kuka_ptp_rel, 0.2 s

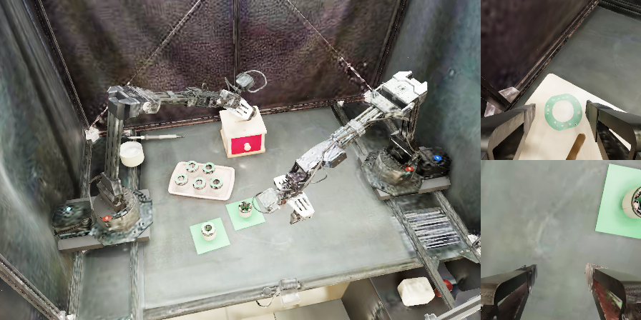R joints 18 16 9 -1 54 1, -133 -40 96, -5 17 -98, 95 30 1, 52. L joints 34 21 9 -1 12 1, 318 -20 129, 40 -63 -67, -84 -54 0, 52. Camera -703 218 1040, 65 -13 -75, -20 -98 0

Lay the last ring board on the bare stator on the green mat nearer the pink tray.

R: GRIP(53.0)
L: PTP_REL {A1 -0.05, A2 0.45, A3 -0.22, A4 0.93, A5 0.16, A6 -1.23}
L: GRIP(53.0)
